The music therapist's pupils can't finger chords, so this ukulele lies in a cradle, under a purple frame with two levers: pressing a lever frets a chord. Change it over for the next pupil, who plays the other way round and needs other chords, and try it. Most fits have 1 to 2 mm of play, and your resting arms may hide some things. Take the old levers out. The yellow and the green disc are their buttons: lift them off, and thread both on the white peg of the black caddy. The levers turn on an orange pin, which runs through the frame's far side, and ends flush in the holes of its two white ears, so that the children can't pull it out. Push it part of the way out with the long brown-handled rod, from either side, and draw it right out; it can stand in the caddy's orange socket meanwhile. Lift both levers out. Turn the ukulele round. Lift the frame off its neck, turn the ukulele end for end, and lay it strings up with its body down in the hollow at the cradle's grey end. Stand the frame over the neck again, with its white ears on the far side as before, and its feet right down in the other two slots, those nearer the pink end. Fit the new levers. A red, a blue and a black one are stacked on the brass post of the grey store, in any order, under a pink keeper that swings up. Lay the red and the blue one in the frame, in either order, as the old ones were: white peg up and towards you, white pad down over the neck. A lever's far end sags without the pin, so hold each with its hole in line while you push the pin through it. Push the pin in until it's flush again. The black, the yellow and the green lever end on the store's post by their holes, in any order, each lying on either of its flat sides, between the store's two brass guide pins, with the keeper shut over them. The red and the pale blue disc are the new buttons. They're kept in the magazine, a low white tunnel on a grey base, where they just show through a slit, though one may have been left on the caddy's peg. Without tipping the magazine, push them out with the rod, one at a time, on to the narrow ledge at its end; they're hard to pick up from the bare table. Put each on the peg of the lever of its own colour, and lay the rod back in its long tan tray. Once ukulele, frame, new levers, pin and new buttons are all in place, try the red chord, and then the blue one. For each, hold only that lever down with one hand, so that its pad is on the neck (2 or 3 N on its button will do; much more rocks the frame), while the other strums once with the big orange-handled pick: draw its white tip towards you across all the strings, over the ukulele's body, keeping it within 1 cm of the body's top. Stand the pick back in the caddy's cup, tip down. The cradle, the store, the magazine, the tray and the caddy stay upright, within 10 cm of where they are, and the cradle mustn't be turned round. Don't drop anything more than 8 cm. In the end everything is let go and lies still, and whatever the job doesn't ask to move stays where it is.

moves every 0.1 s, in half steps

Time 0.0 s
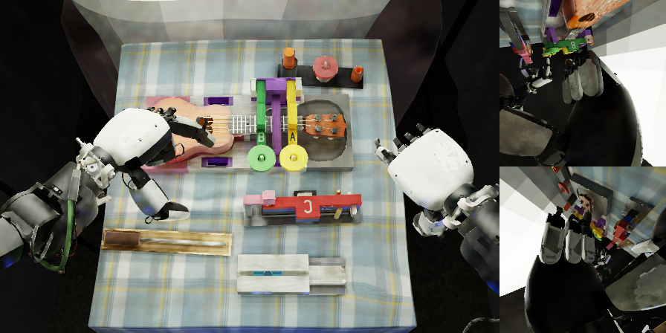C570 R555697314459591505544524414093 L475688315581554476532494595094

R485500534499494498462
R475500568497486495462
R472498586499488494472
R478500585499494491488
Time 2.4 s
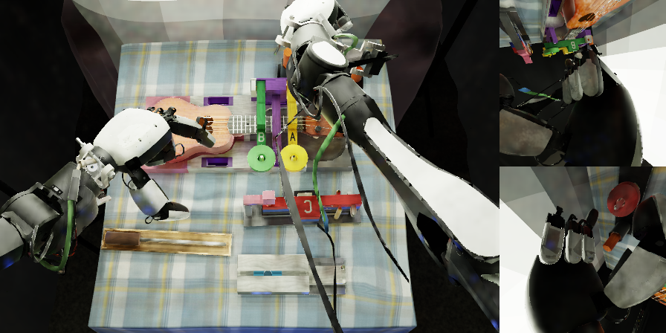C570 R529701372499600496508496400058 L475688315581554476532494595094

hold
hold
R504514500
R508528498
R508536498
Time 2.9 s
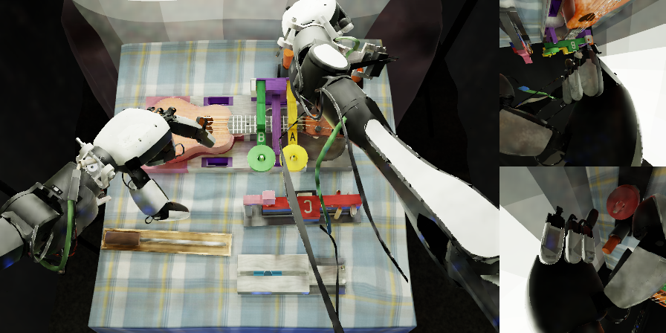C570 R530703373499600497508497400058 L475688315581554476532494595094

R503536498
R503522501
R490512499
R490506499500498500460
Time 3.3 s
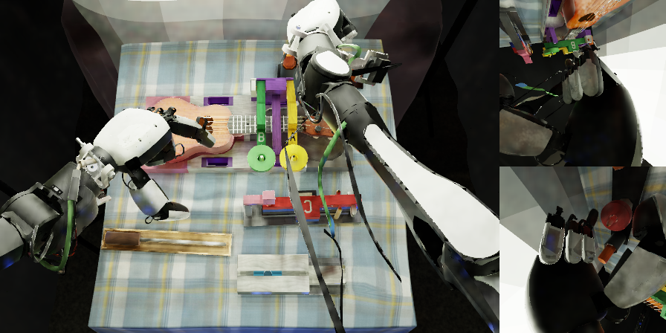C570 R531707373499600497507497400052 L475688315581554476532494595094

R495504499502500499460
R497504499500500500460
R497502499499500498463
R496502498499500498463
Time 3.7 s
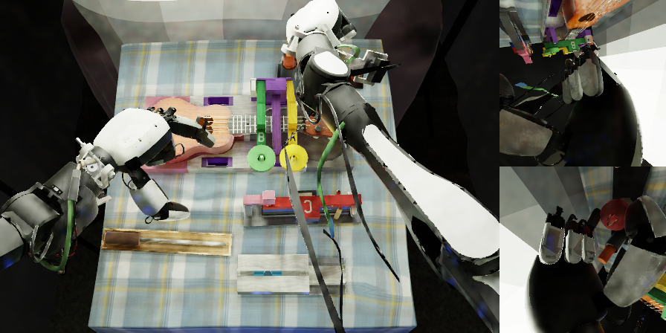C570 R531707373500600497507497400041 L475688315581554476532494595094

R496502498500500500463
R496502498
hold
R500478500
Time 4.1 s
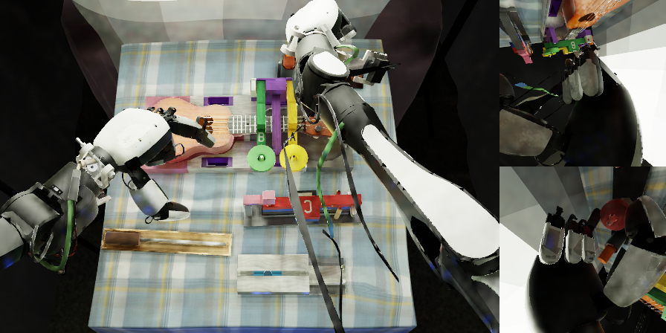C570 R531707373500600497507497400041 L475688315581554476532494595094

R500452500
R499438498
R500426504
R501440469
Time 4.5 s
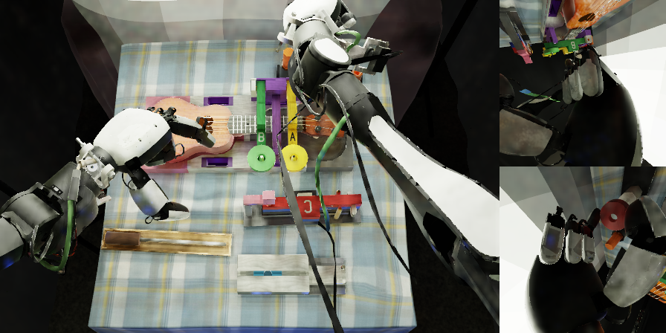C570 R530697371500600497507497400041 L475688315581554476532494595094

R499454436501498502490
R499474396
R501490374499494498490
R501496363499494498490
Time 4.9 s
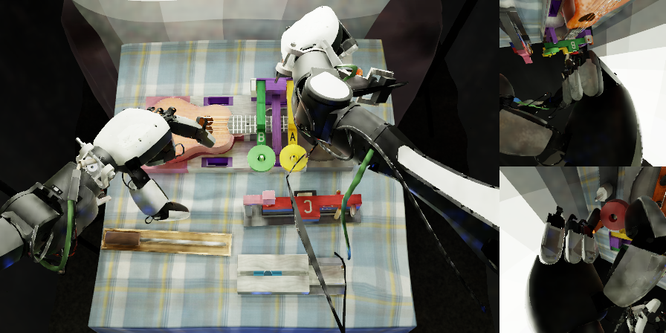C570 R528692353499600497509497400041 L475688315581554476532494595094

R500498361499494498490
R499498364501494497490
R499496364501494497490
R496498363499492498490
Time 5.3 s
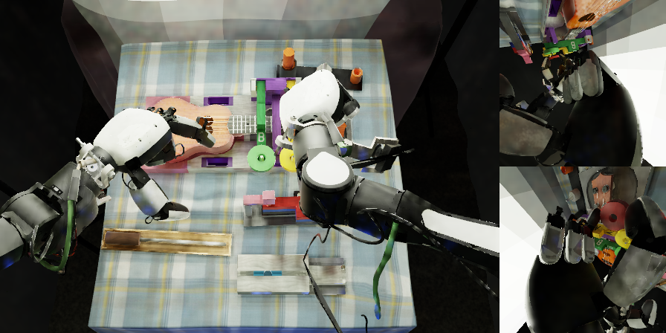C570 R527692328500600497512497401041 L475688315581554476532494595094

R496496363500494500490
R496496363500494500490
R496496363502494499490
R493496362502494499490
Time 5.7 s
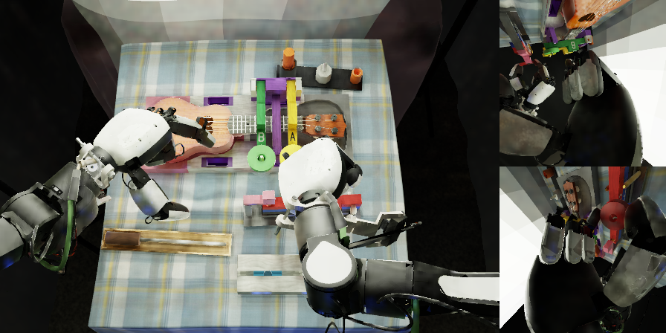C570 R526692302500600498514498401041 L475688315581554476532494595094

R492498363499492498490
R492526391499492498490
R493554421
R495566456
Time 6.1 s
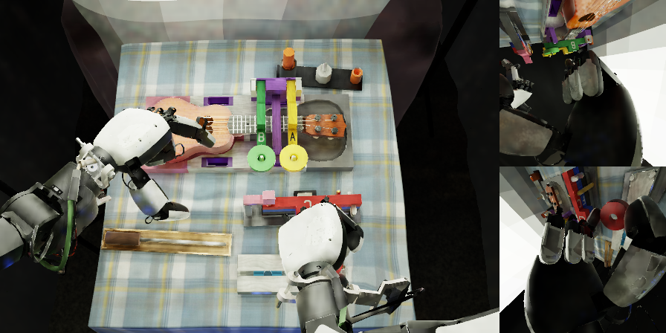C570 R526699284501600498517498401040 L475688315581554476532494595094

R496562481
R496534498
R497512502
R497500502
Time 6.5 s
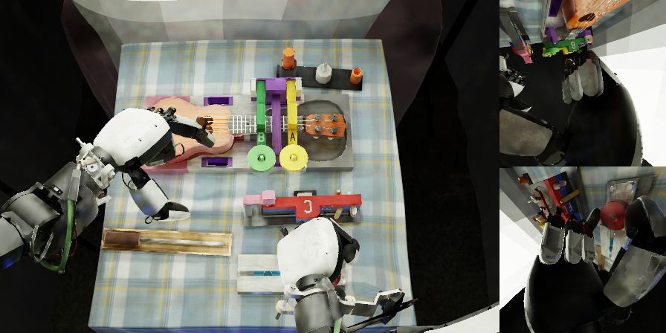C570 R526705282502600497517496402040 L475688315581554476532494595094

hold
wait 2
R500506504
R504516507502500503490
R503522505
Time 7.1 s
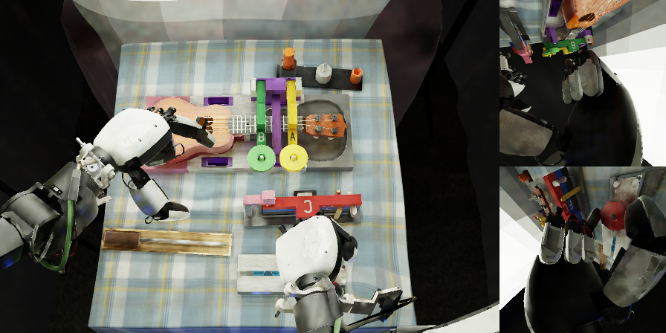C570 R525706283499600499518499402040 L475688315581554476532494595094

R505526501
R504524500
R502514499
R498504501
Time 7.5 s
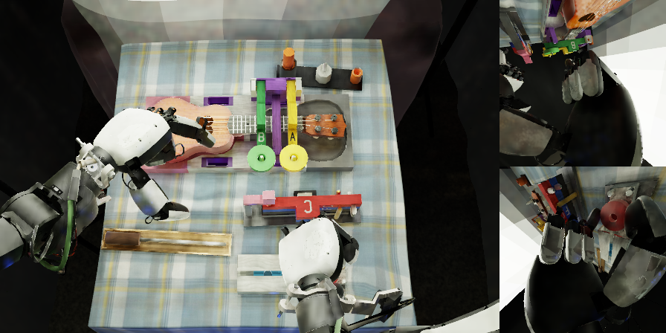C570 R526709284500600499517499402040 L475688315581554476532494595094

hold
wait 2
R499502498500498500518
R499502498500498500518
R499500498500500500516
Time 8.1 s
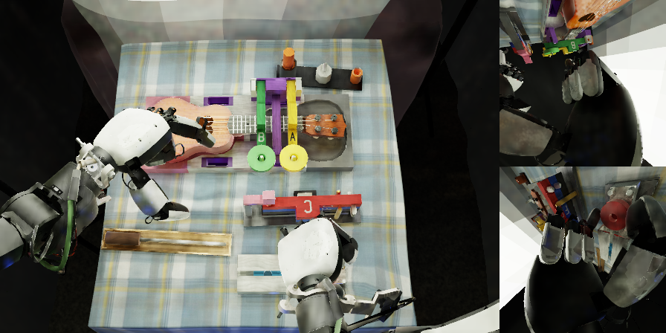C570 R526709283500600499518499402044 L475688315581554476532494595094

R500498500500500500510
R500492500500500500507
R503486501500500500506
R501460502500500500505
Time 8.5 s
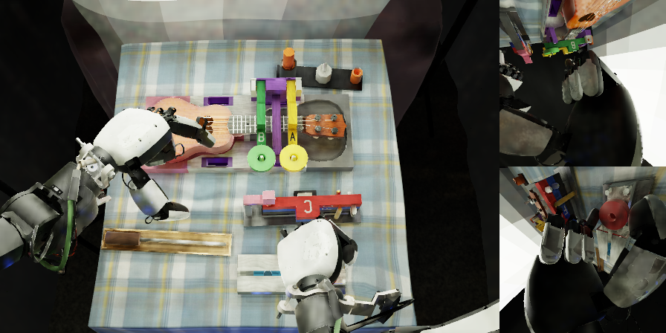C570 R526709283500600497518497402048 L475688315581554476532494595094

R501434502502500499505
R494414525503494501505
R490410546504488502505
R480432584505480504506
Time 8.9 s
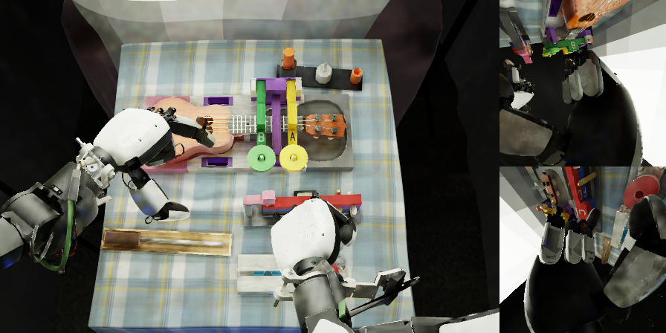C570 R523694288501600497526497403049 L475688315581554476532494595094

R475456612505472504506
R473472627502470503506
R476474630504472502506
R475474628504472502505
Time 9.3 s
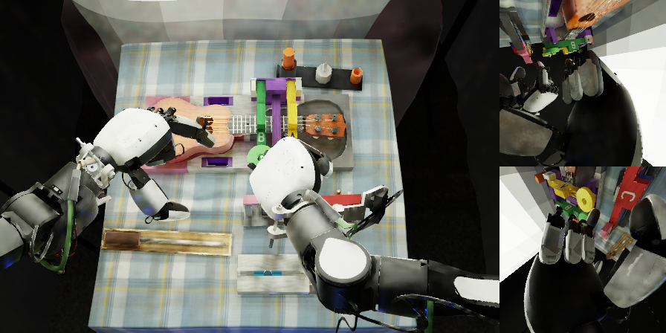C570 R517688310501600499547498412050 L475688315581554476532494595094

R473476625504470502505
R481498590502482503505
R486518555501490506505
R494520522
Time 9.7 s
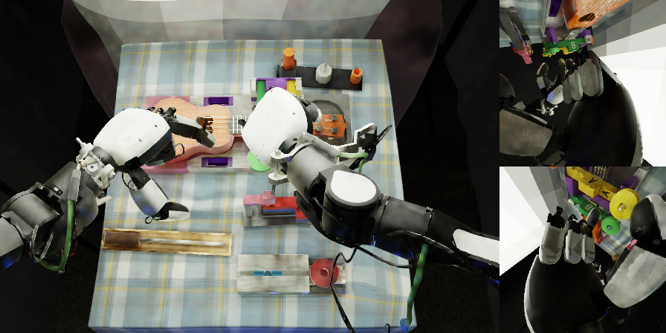C570 R515687326500600501556501417051 L475688315581554476532494595094

R498510504
R498500501
hold
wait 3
R497514499
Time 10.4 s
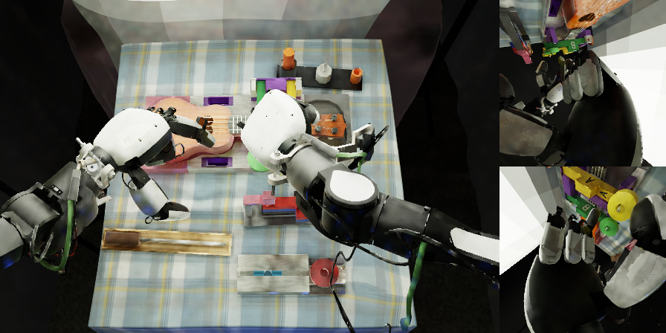C570 R514689326499600501557501418051 L475688315581554476532494595094

R497528499
R496536498
R499534498
R501522502
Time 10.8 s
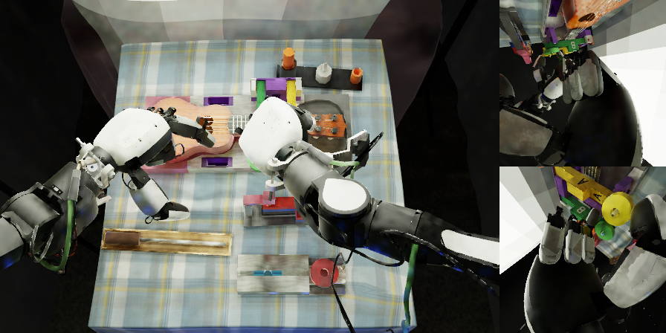C570 R513694326499600501558501418051 L475688315581554476532494595094

R501512502
R501504502499500498460
R500502500499500498460
R500502500500500500460
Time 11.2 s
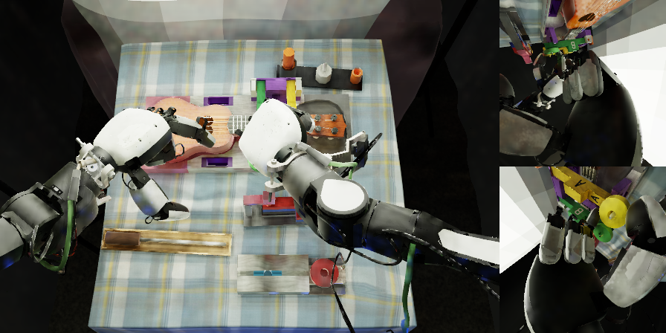C570 R513695326500600500558501418043 L475688315581554476532494595094

R500502500500500500461
R502502499500500500461
R502502499500500500461
R502478499
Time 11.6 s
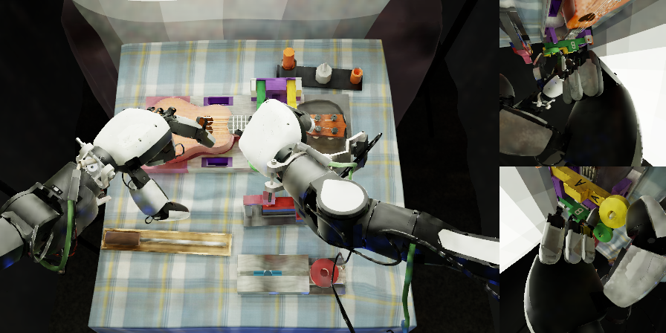C570 R513695326500600501558501418043 L475688315581554476532494595094

R500454500
R501442506501504502490
R504440514
R522464554501520502490
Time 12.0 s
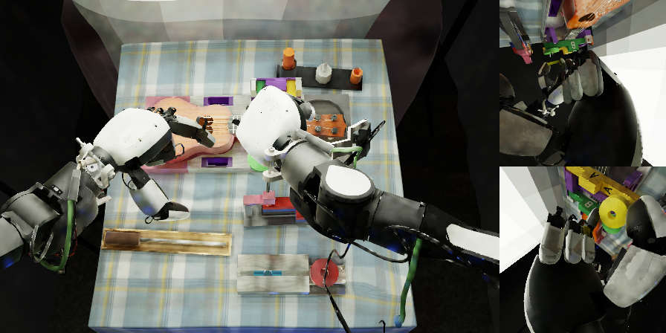C570 R513686327500600500557500418043 L475688315581554476532494595094

R535486591501532502490
R549498620501542497490
R547500623501544497490
R538496624503542501490
